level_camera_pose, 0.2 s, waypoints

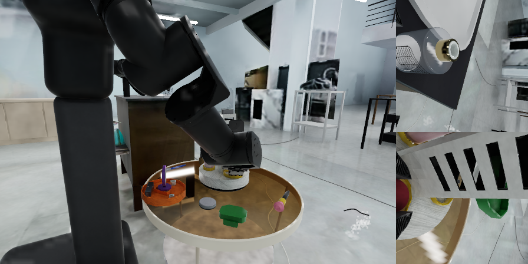R 141 293 741, 11 50 86, 99 0 -12, 39. L -215 11 1369, 52 40 75, 82 2 -58, 94. Camera 377, 0 21 98, 100 -1 0
R535573435511550586599500488039 L446503592552540575582502442094

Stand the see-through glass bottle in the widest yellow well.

R535573435511550586599500488025 L443502597552541575582503442094
